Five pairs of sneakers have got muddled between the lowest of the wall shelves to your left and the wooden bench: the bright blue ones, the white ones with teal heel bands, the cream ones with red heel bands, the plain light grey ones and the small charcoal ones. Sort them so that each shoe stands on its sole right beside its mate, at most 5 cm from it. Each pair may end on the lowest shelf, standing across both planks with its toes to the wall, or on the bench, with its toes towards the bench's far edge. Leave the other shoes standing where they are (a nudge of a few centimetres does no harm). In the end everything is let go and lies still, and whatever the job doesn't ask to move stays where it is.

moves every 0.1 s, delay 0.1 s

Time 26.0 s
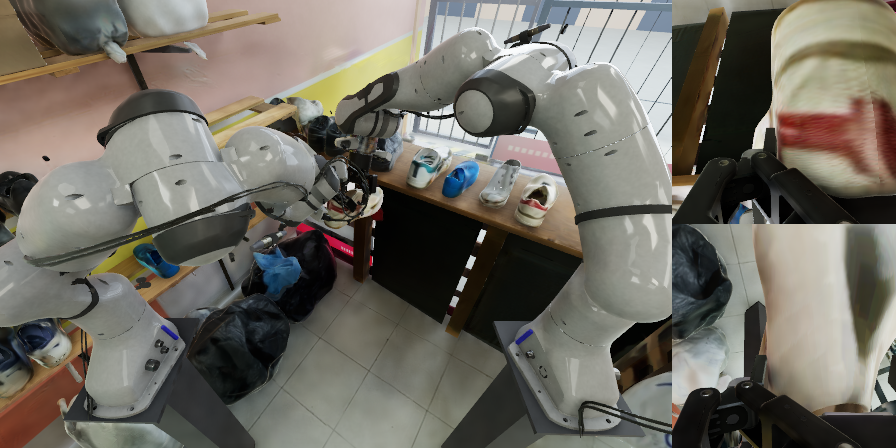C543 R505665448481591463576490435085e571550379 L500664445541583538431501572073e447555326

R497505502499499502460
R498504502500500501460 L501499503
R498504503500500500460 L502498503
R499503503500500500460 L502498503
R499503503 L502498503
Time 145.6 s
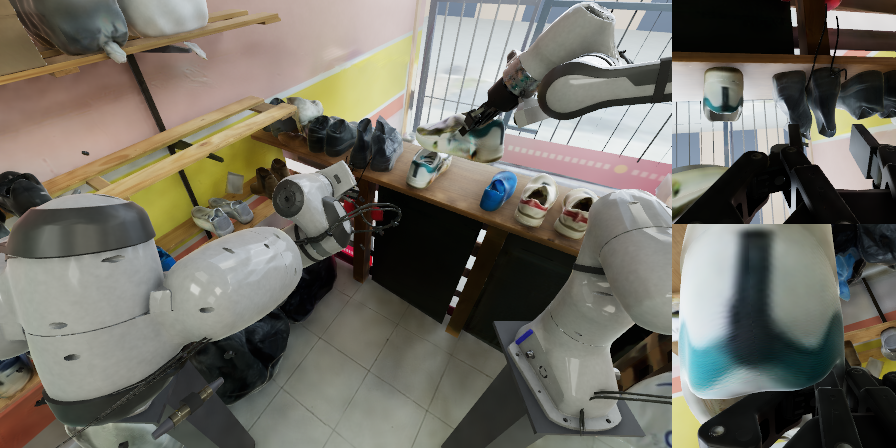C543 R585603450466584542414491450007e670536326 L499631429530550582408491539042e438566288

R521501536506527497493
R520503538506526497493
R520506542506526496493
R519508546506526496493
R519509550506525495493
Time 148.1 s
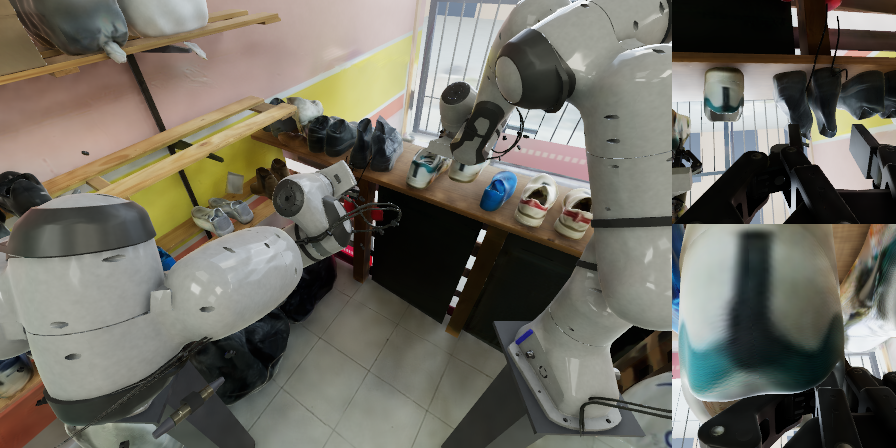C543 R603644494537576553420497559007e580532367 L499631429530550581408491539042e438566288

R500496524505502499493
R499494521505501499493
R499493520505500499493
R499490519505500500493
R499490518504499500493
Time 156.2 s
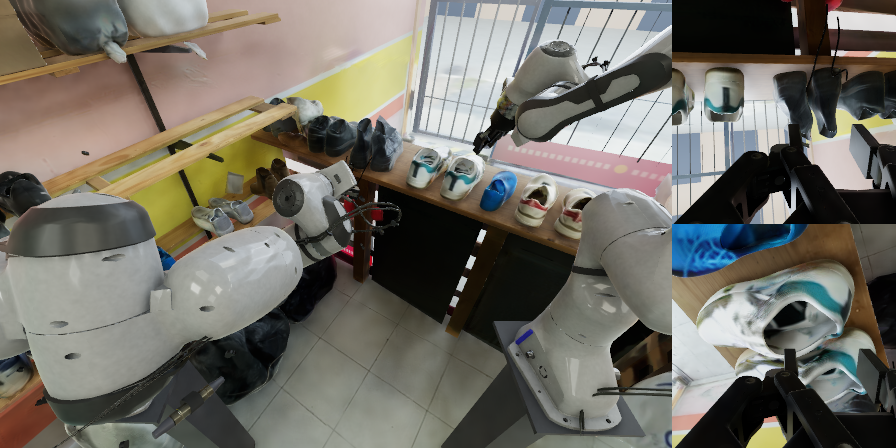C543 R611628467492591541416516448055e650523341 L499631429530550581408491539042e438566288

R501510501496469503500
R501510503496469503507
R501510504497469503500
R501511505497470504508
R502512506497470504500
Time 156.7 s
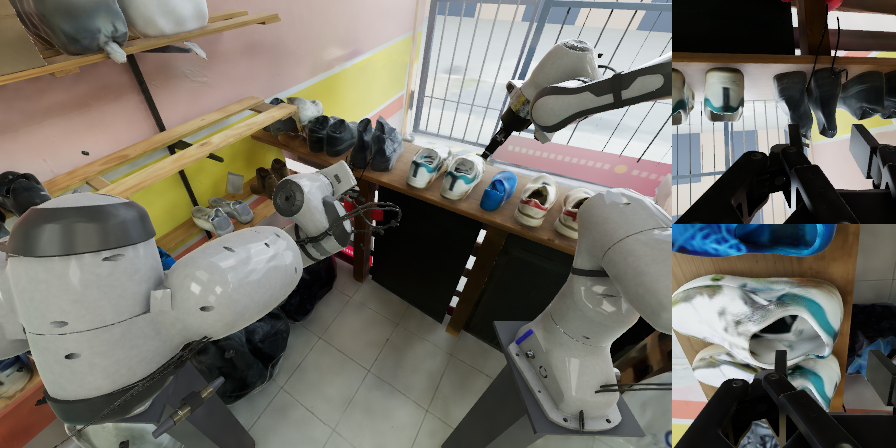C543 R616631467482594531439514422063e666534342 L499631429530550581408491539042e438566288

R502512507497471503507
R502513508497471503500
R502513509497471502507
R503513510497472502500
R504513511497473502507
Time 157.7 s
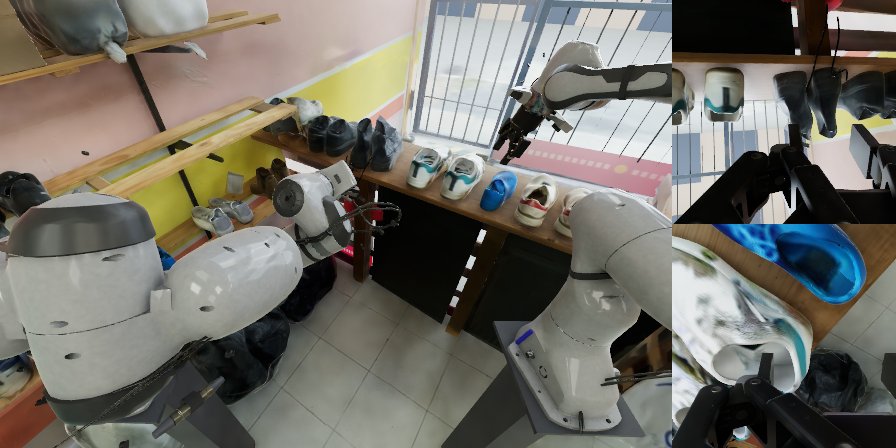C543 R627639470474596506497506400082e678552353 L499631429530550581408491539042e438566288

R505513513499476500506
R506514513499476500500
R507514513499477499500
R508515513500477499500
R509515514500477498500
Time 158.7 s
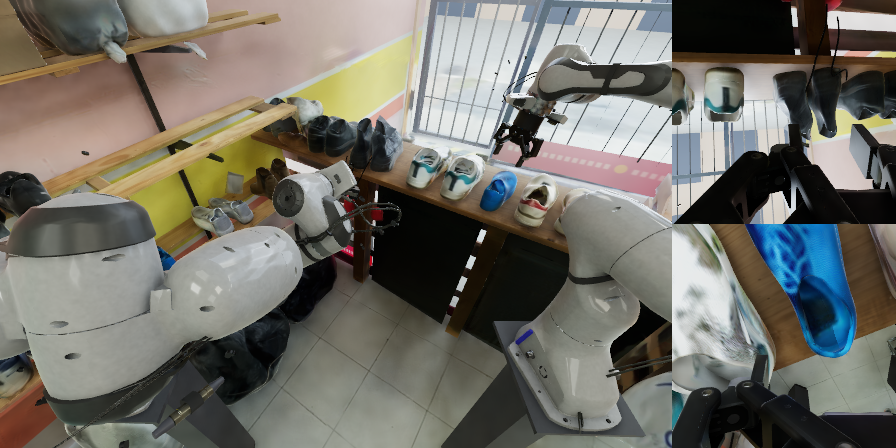C543 R637646474480597489549500413088e677560365 L499631429530550581408491539042e438566288

R511517515502477497500
R511517515502478497500
R510517514502480497500
R510517514502481497500
R509518513502483498500
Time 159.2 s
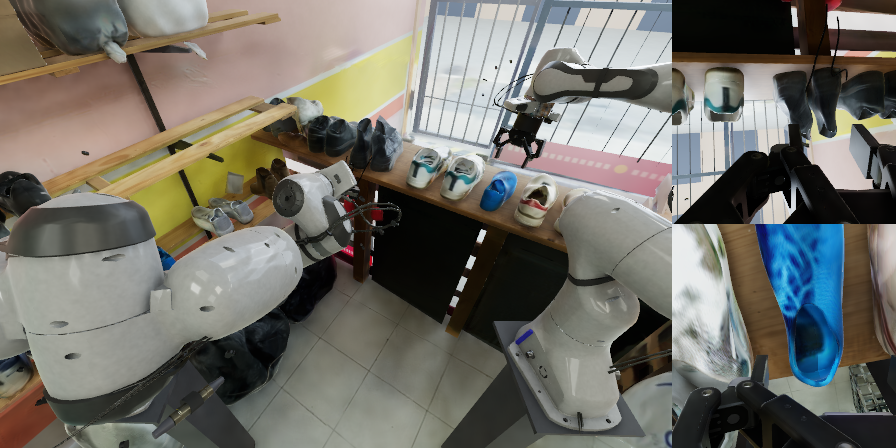C543 R642650476486598485568499427088e676563369 L499631429530550581408491539042e438566288

R509518513502484498500
R506515511502488498500
R503516510501490498500
R501515509501492499500
R500516509501493499500
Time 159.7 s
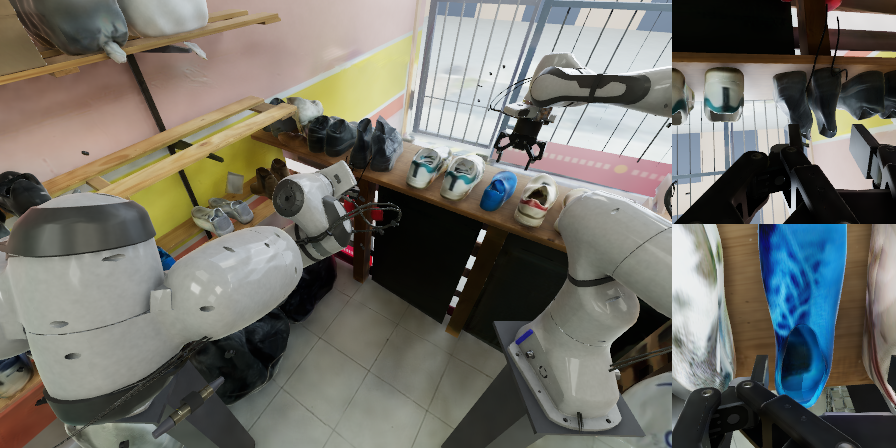C543 R645653477489598484577498436088e675565371 L499631429530550581408491539042e438566288

R499514509502494499500
R498514508502495499500
R497514508502496499500
R497515508502497499500
R496514508502497499500
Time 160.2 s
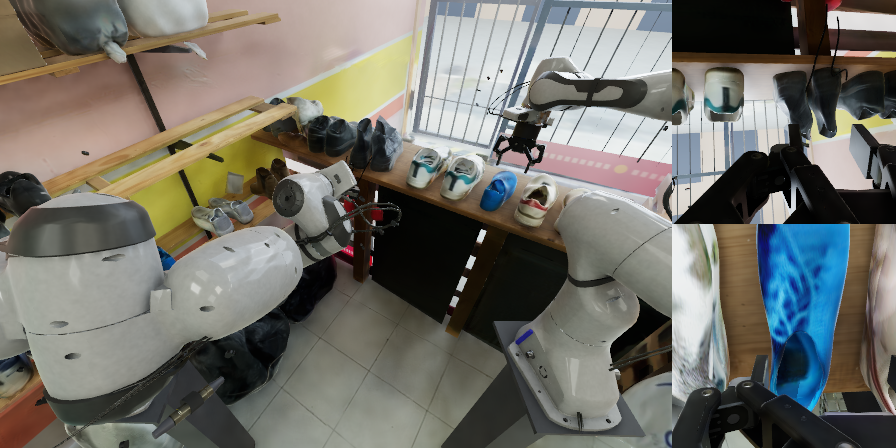C543 R646656476489598483578498438088e675566372 L499631429530550581408491539042e438566288

R496512509502497499500
R496509509503497499500
R496508510503497499500
R496507510503497499500
R496507510503497499500
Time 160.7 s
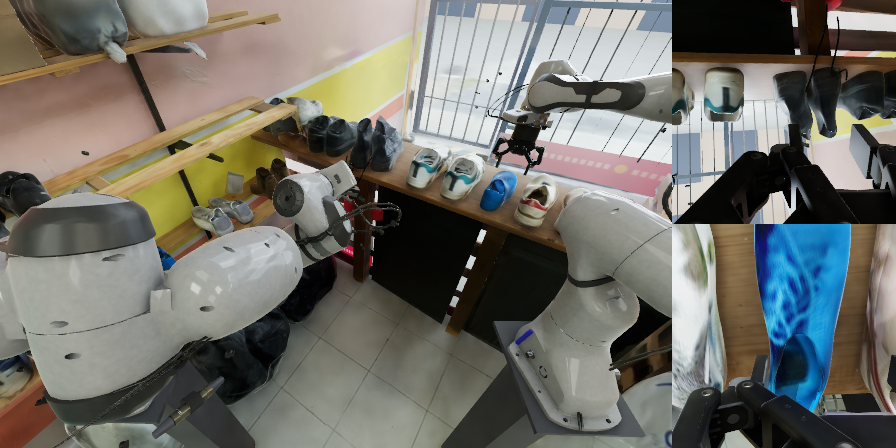C543 R645658476490598483578497438088e675567373 L499631429530550581408491539042e438566288

R496506509503498500500
R497505507
R499503505
R501501502
hold
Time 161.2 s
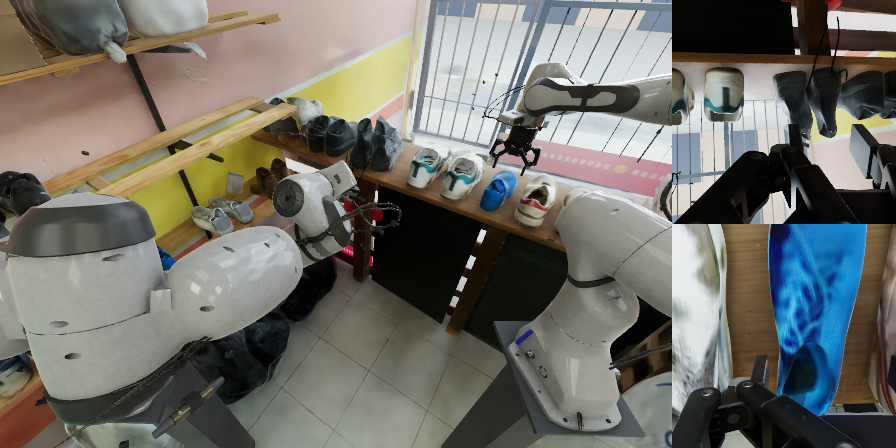C543 R644659479490598485580499440088e675568374 L499631429530550581408491539042e438566288

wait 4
R498509498500498499500
R495519496499496499500
R494531494499496499500
R492539493
R492540493
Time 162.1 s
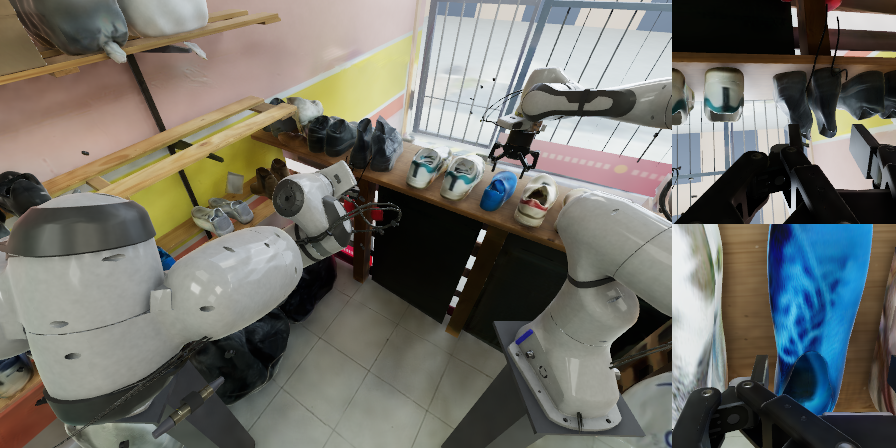C543 R644666478492598484581497442088e675570374 L499631429530550581408491539042e438566288

R493538493
R495532494
R496527494
R496516496
R497508497
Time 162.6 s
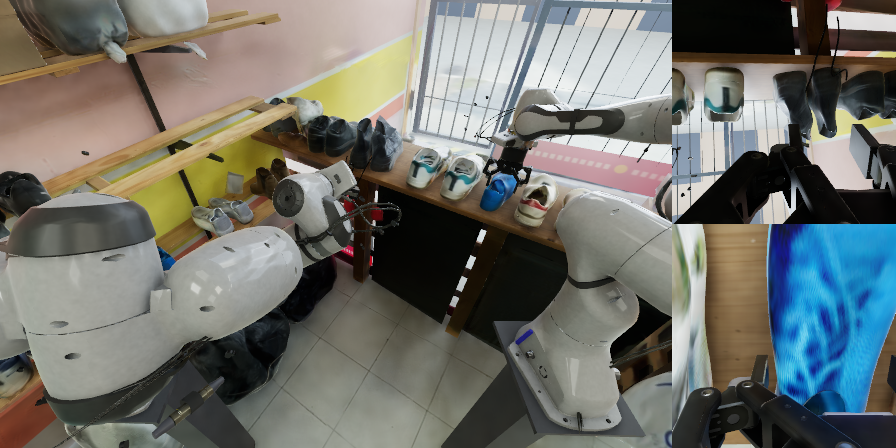C543 R643678476491598484582498443088e676575376 L499631429530550581408491539042e438566288

R497502498
R498500499
R498500499500501499460
R498500498500501499460
R499500498500501499460
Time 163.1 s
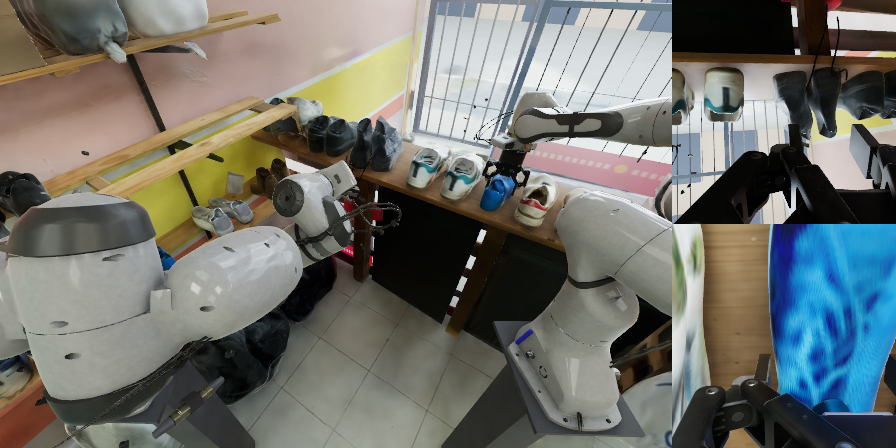C543 R642679476491598484583498444074e676576376 L499631429530550581408491539042e438566288

R499500498500501499469
R498501499500502500473
R498501499500502500474
R498501499500502500474
R498501499
R498501499
R498501499
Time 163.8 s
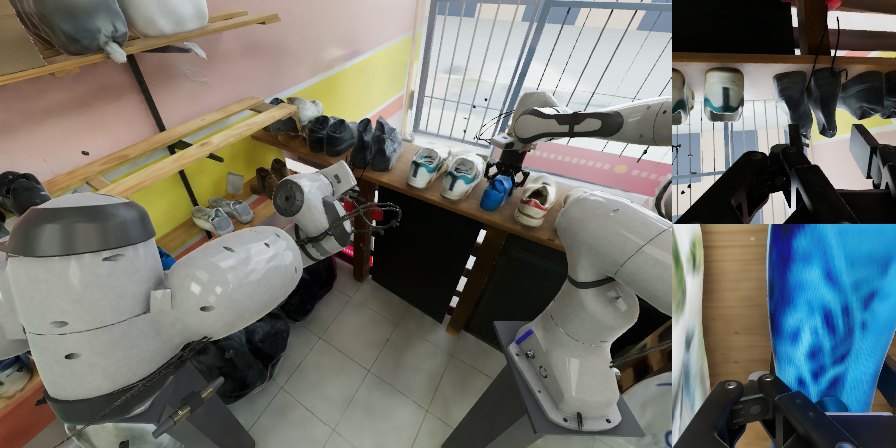C543 R642679476492598484582498443068e676576376 L499631429530550581408491539042e438565288

R498501499
R499493499 L502504495496502501500
R499486499 L504508491492505502500
R499479499 L506512486488508503500
R500472499 L506516483485509504500
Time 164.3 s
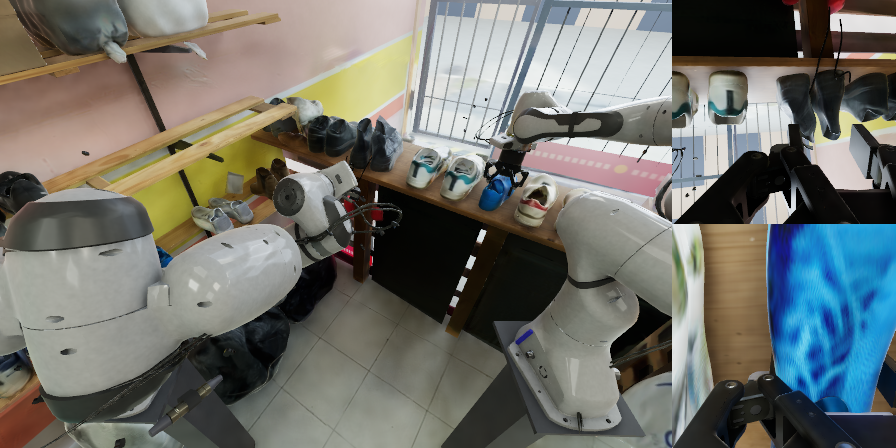C543 R641678476492598485581498441068e676575375 L501632427532553579410491542042e437562289

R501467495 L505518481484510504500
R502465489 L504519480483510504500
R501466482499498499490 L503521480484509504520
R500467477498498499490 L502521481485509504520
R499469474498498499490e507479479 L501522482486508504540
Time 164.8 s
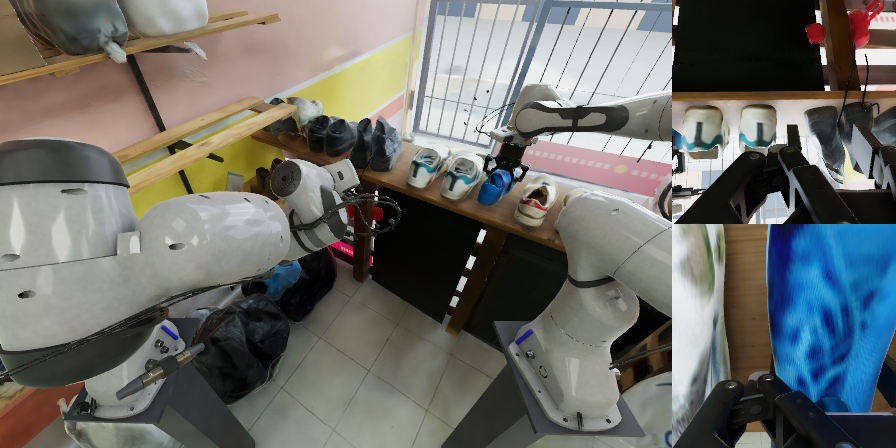C543 R639671476491599487580499440068e677572373 L504637422536566566415495552054e434552293

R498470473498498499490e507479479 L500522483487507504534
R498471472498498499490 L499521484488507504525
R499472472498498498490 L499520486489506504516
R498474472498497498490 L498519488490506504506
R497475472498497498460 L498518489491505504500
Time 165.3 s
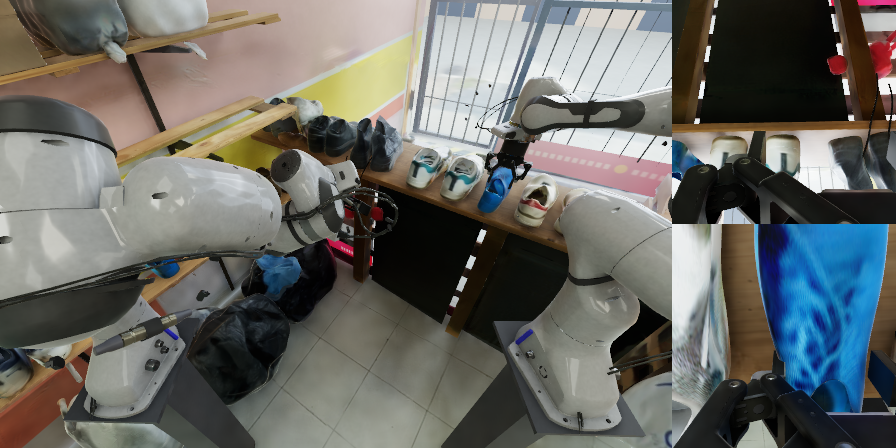C543 R636665469491599489579500439056e679568367 L506642417539575554420498560088e432546298

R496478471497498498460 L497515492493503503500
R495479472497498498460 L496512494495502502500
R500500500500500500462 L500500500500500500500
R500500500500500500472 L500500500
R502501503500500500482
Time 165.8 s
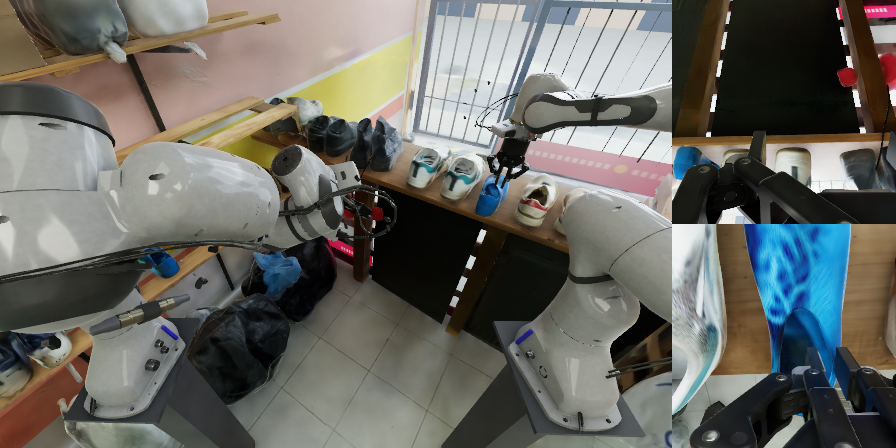C543 R633662464492599489578500438008e680564363 L506644416539577550422499562088e432544300

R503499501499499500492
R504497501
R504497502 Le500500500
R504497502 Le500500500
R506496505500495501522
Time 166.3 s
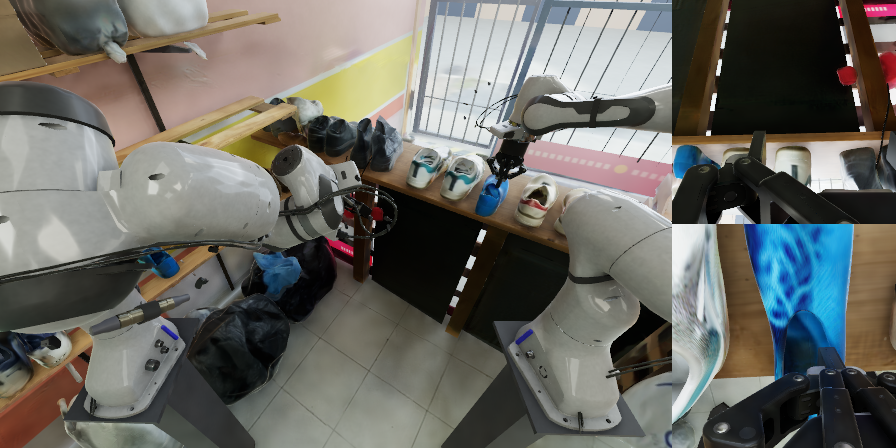C543 R632662464492599489577499437000e680564364 L506643416539577551422499562088e432544300

R508495508500493502522 L499502499
R509494511500492503540
R510493514499491504531
R509494514499490505540
R508494514498490506534
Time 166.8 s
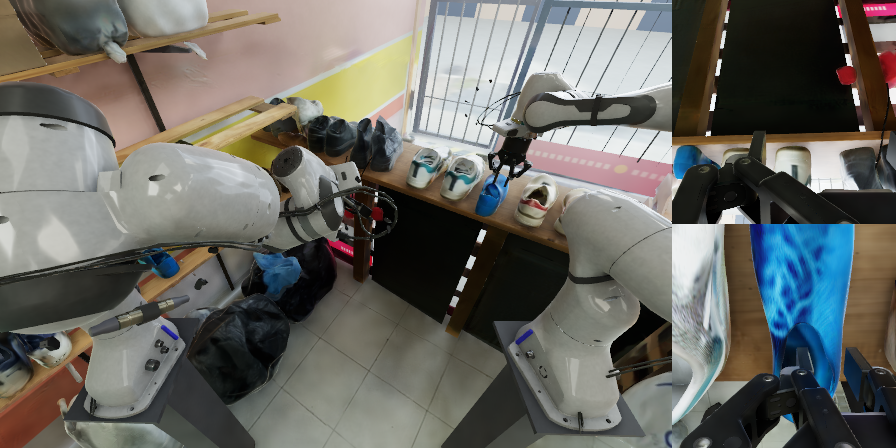C543 R635661468491599491581502442041e680565364 L506644416539577551422498562088e432544300

R507495512497490506540
R506496511497491507538
R504497508497492506528
R503498506497493506519
R500509501497494505509
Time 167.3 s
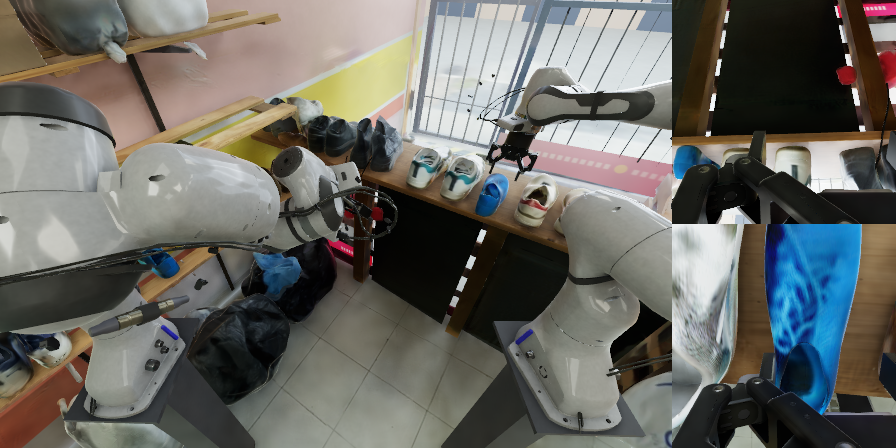C543 R638659473489599491585505448088e679567366 L506644416539577551422498562088e432544300

R497519498497495504500
R495530496497496504500
R494533497498497503500
R495528500499497503500
R496524501500497502500
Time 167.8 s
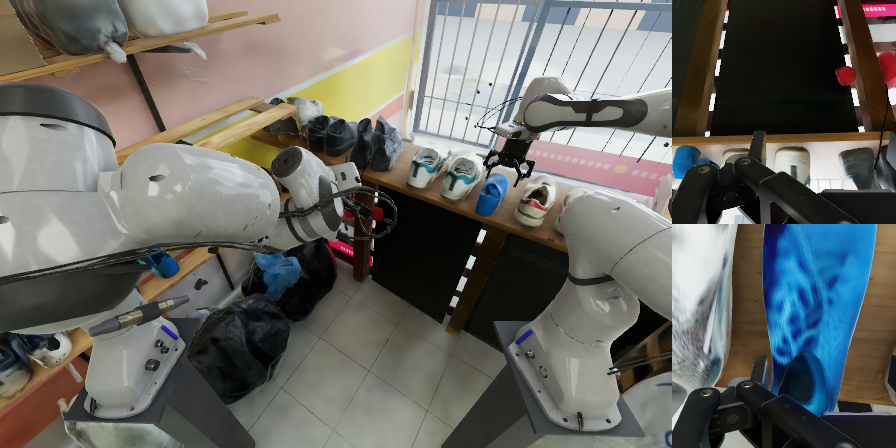C543 R636668471486598487586505449089e680570368 L506644416539577551421499562088e432544300

R498520502501497502500
R499517502
R499515502
R499511502
R499510502
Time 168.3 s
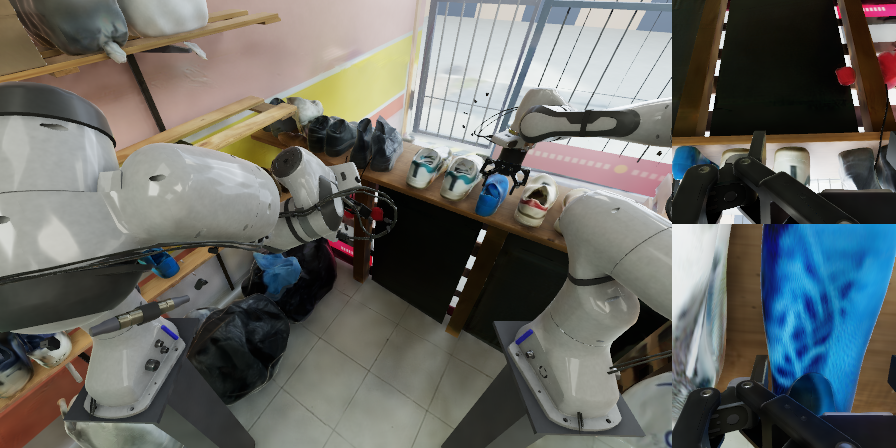C543 R635674470486598487586506450089e680574369 L506644416539577551421499562088e432544300

R499510502
R499511501
R499511501
R499510501
R499508502
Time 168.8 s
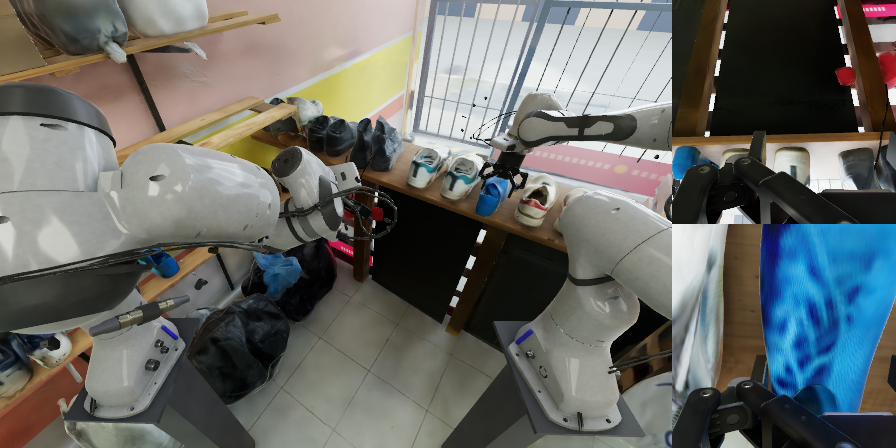C543 R635677470486598487587506450089e680575369 L506644416539577551421499562088e432544300

R499505502
R500503502
R500502502
R500502502501498500460
R500502502501498500460
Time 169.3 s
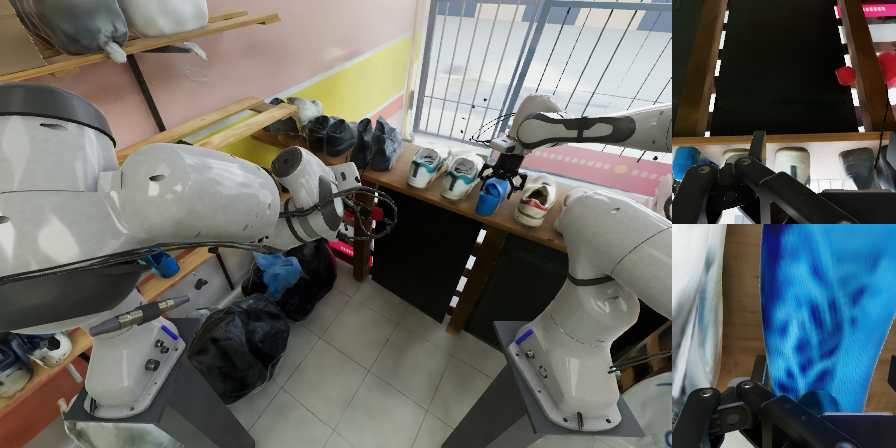C543 R635678470486598487587506451085e680575370 L506644416539577551422498562088e432544300

R500502502500499500460
R503503499499499500468
R502504499499499500472
R502504499499499500473
R502504499499499500473
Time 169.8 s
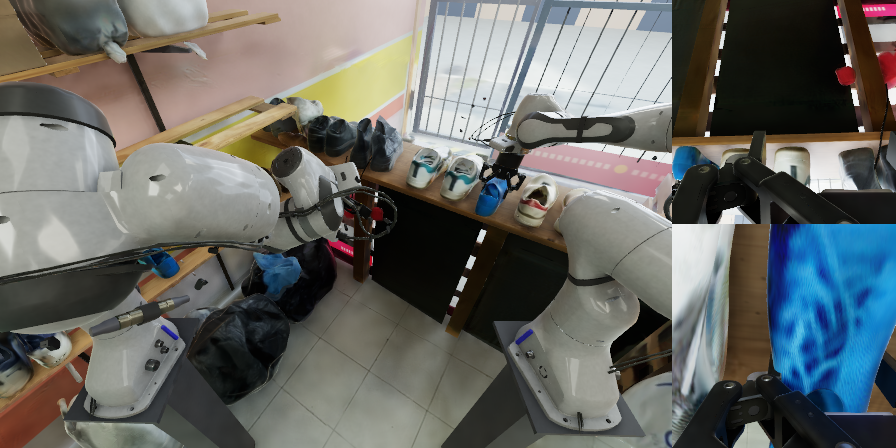C543 R634677471485598488587507451070e680575370 L506644416539577551422499562088e432544300

R502504499
R502504499
R502504499
R502504499
R502504499
R502504499
R502504499
R502504499
R502504499
R502504499
R502504499
R502504499
R502504499
R502504499
R502504499
R502504499
R502504499
R502496499
R502489499
R502482499
R502475499
R500470494
R497468489500501500490
R494470482
R492472475500502499490
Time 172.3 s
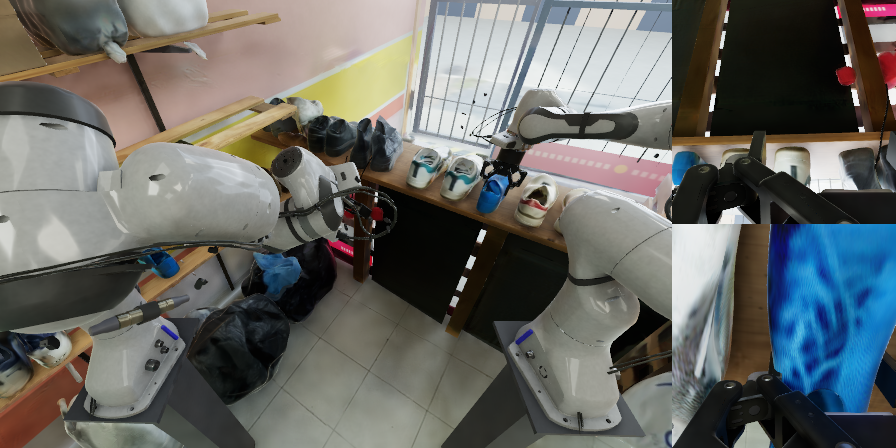C543 R634673471485598489587508452070e681574368 L506644416539577551422499562088e432544300

R491474471499503498490
R491475469499504497490
R491475469500504497490
R491476470500504497490
R491477470500505497490
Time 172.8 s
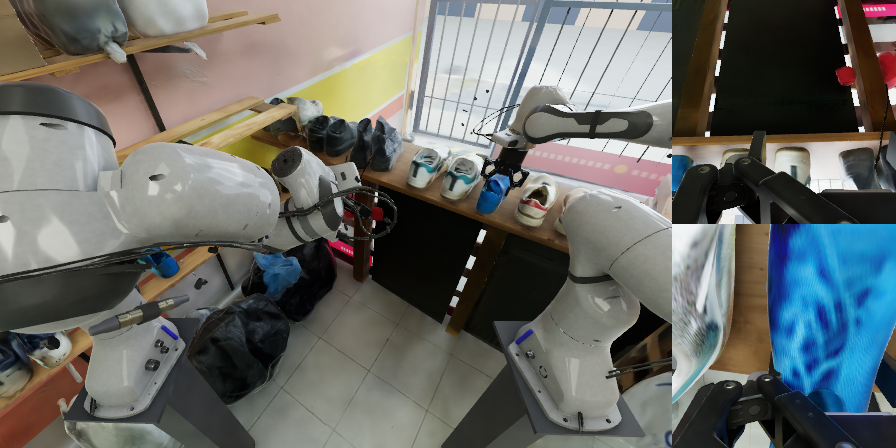C543 R630668463485598489586508450070e683572362 L506644416539577551422499562088e432544300

R491479471500505497490
R490480471501505497490
R490481471501505497490
R489481471501504497490
R489482471501504497490
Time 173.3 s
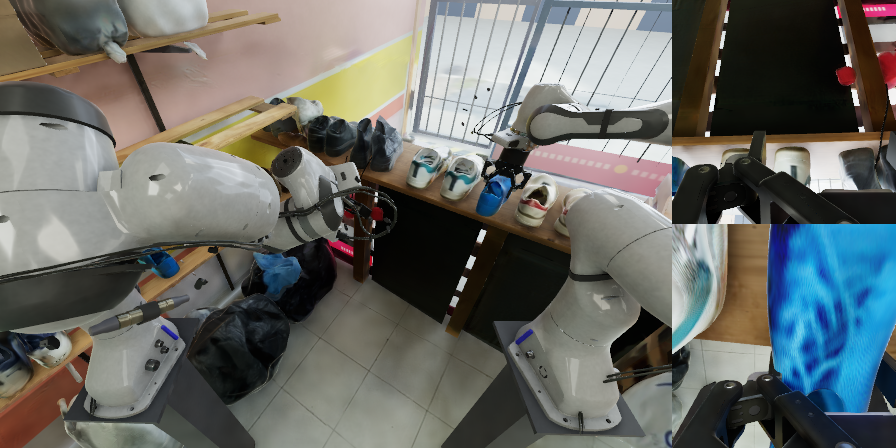C543 R627664455486598490585507447070e685568356 L506644416539577551422499562088e432544300

R488483472501504497490
R487484472501505496490
R485486471500505496490
R485487471500504496490
R483487471500504497490
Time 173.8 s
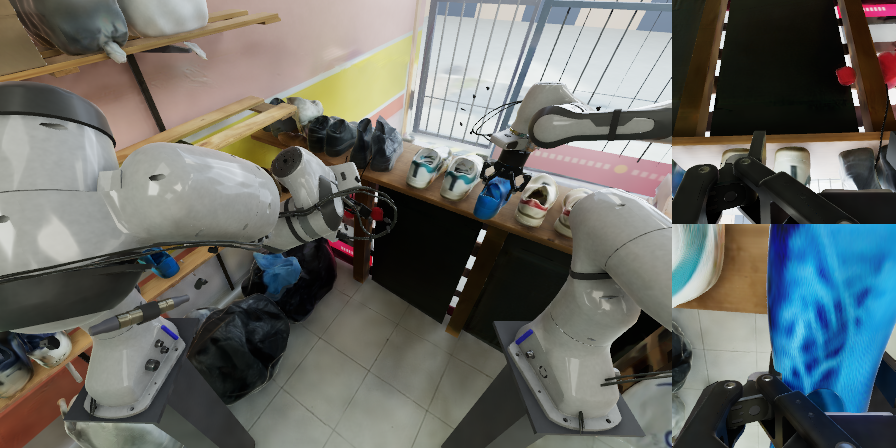C543 R622661447487599491583506445069e685564351 L506644416539577551422499562088e432544300

R482488470500504497490
R479488469500504497490
R477489467500505497490
R473490466500505496490
R471491464500505496490
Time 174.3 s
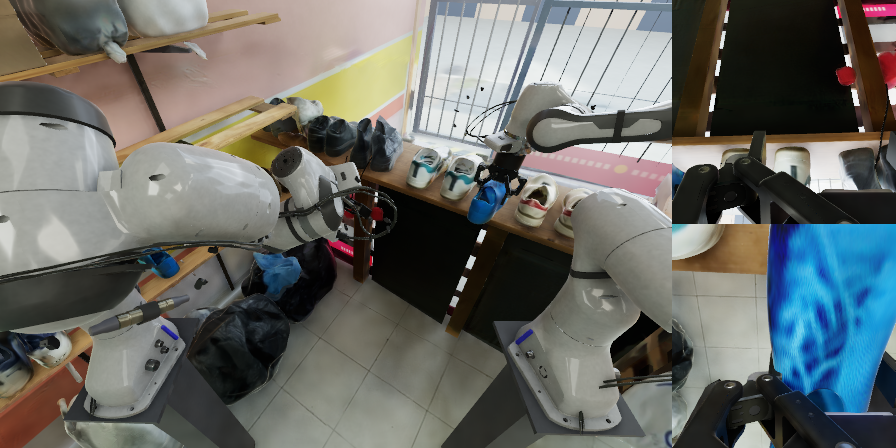C543 R613658439488599492582505443069e685561348 L506644416539577551422499562088e432544300

R468493464499504496490e490477492
R466494464499504496490
R463496466499504496490
R461498469499504496490
R458501474499503496490
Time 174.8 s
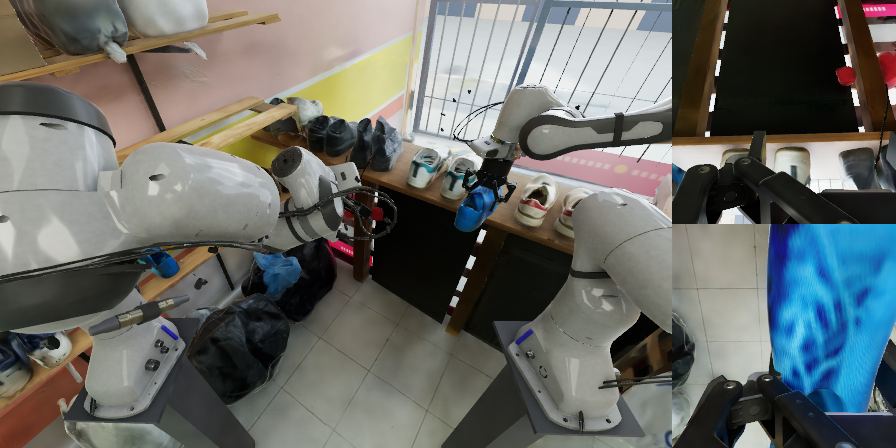C543 R600657429489599492581504441069e683558349 L506644416539577551422499562088e432544300

R456502478499503496490
R455504484499503496490
R455505488499503496490
R456507492499503496490
R458510495499503496490
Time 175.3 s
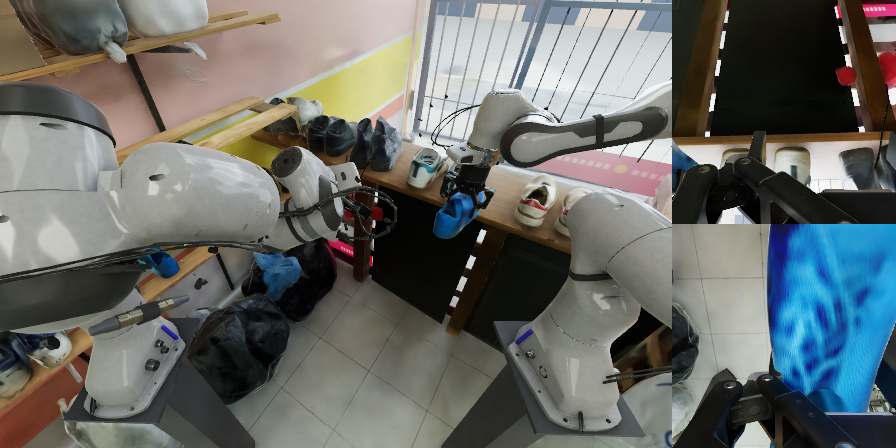C543 R582657423490599492581503441069e678556359 L506644416539577551422499562088e432544300

R460511501499503497490
R462511505499503497490
R463511509499503497490
R463511511499503497490
R464511512499503497490
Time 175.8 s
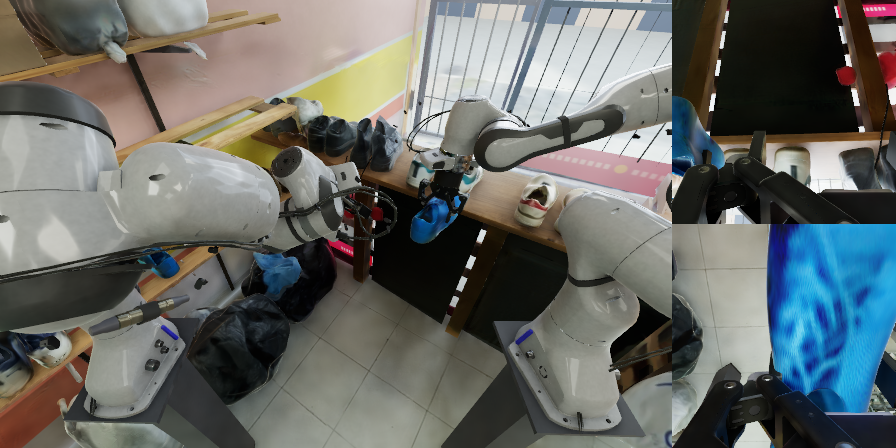C543 R565661424491599490581501441069e668556373 L506644416539577551422499562088e432544300

R464511513500503497490
R464510514500503498490
R464509514500502498490
R464508514
R463508514
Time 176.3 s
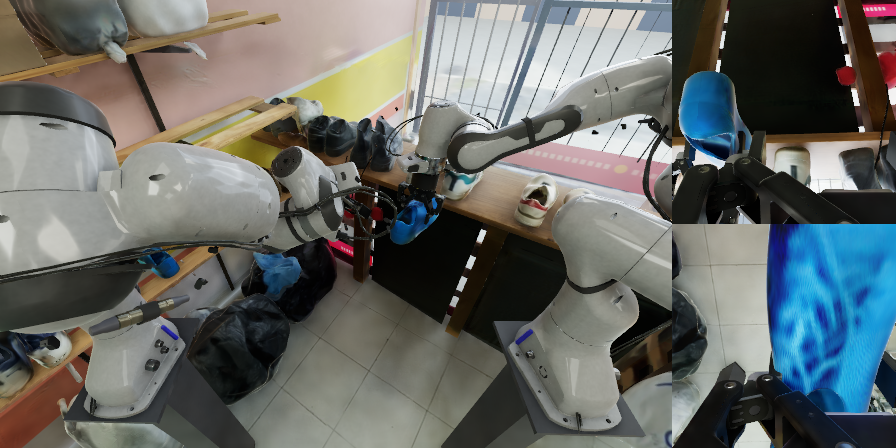C543 R552666428493599489581500441069e657558385 L506644416539577551422499562088e432544300

R463507513
R462507513499503500490
R463506512499503500490
R464505511498503501490
R466503509498503501490
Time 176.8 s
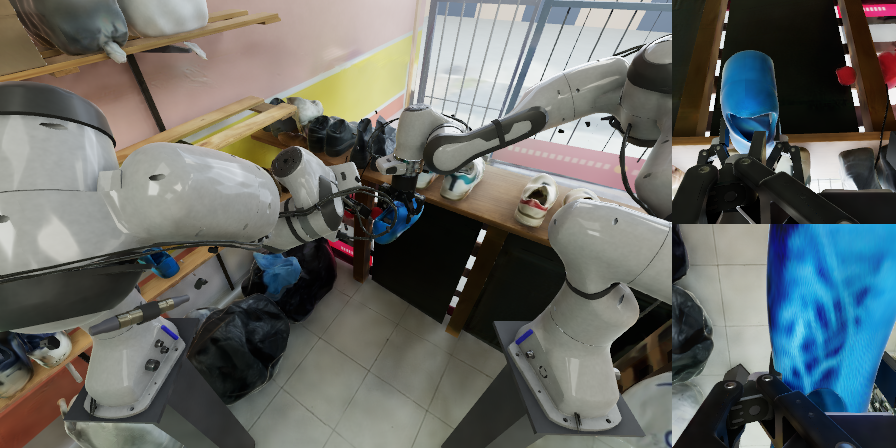C543 R539669432494599489581499442069e646560393 L506644416539577551422499562088e432544300

R469502508498503501490
R472499507497503500490
R475497506497503500490
R482496503497503500490
R485494501497503499490e490510507
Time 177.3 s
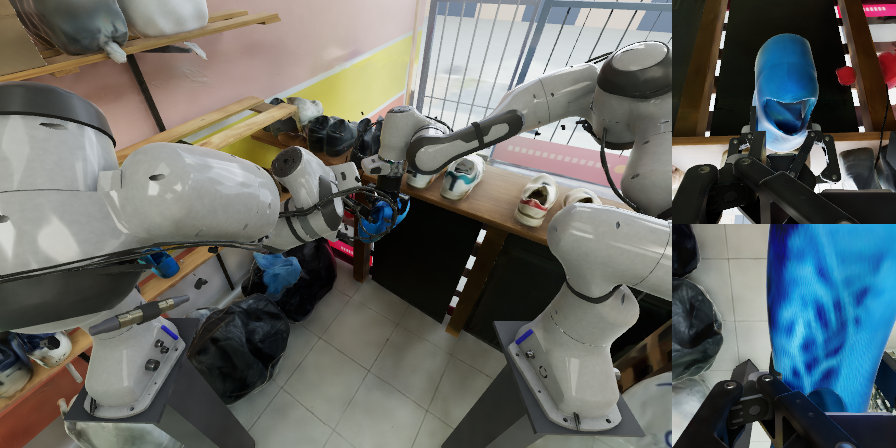C543 R529671435492599489582500442069e638564398 L506644416539577551422499562088e432544300

R488494500497503499490e493509506
R488493500497502499490
R489492500498502499490
R489490500
R489489500
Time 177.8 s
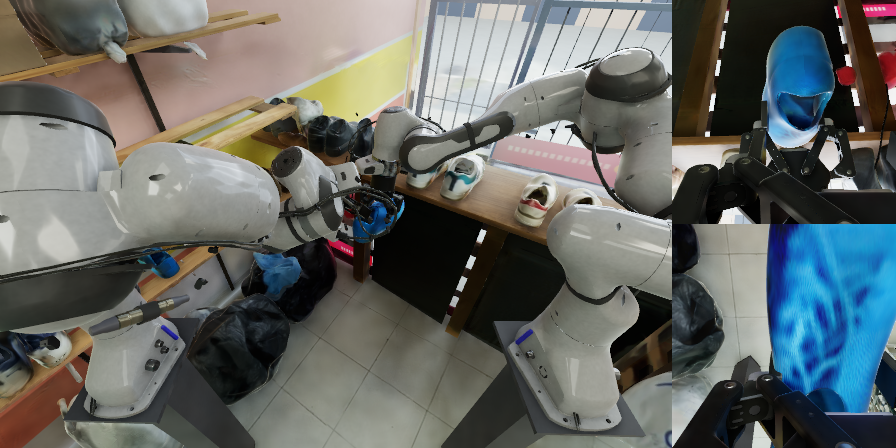C543 R525671435492599487582499442069e636567400 L506644416539577551422499562088e432544300

R489489500498502499490e496508504
R491489500e498509504
R493490500
R495491500
R496492499
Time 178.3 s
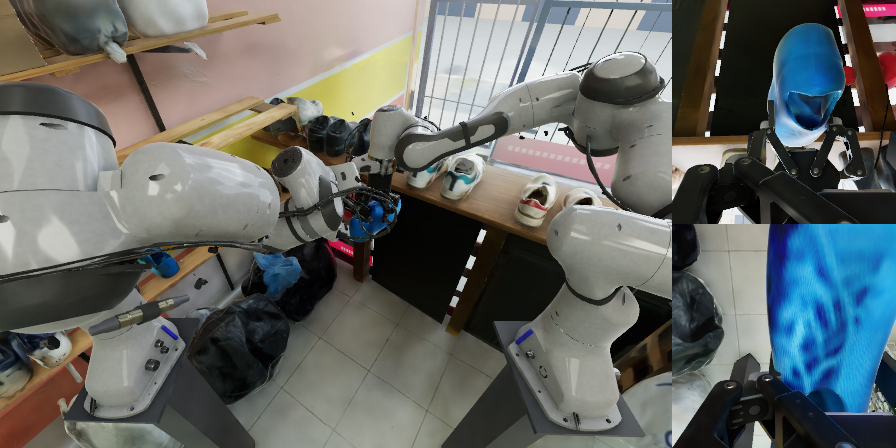C543 R523671435492599486582498442069e634569401 L506644416539577551422499562088e432544300

R497491499
R498491500
R499494500
R500497500
hold
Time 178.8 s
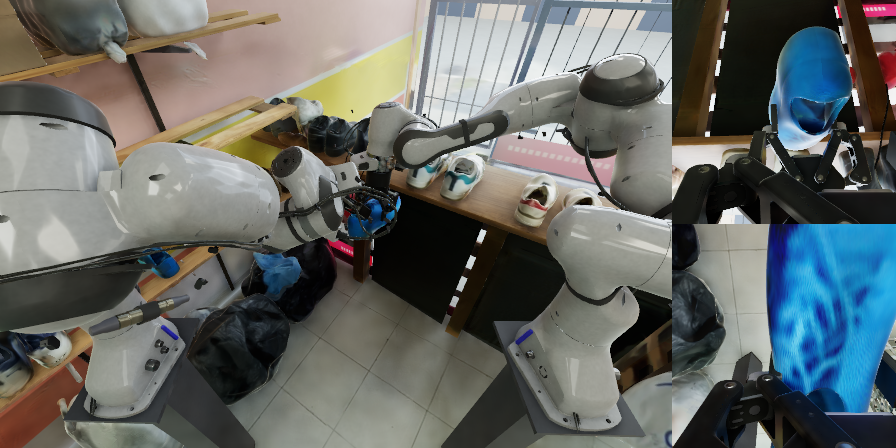C543 R522668435492599486580498441069e634570402 L506644416539577551422499562088e432544300

hold
hold
L503507504497500499500
L506515508495499498500
L509523513493499497500
L512528516492499497500
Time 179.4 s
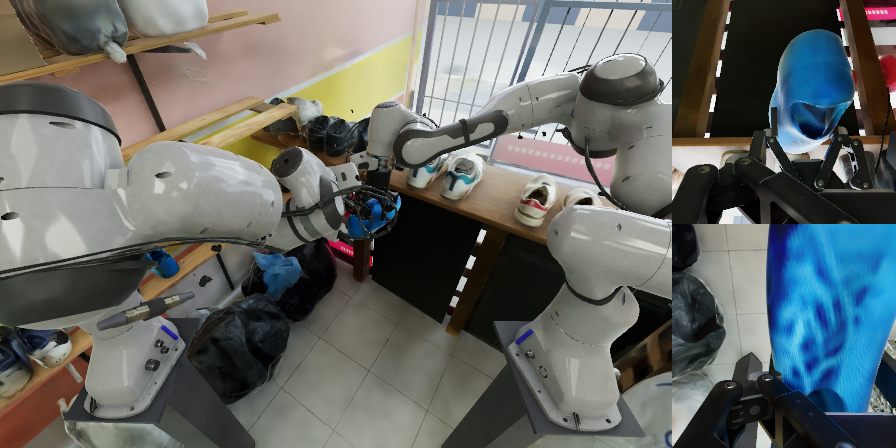C543 R522668435492599486580498441069e634570402 L507647417540578549421502561088e434545302

L515530518494500498500
L516531519497500499500
L517533518
L516533517e526534509
L512528514e522530506
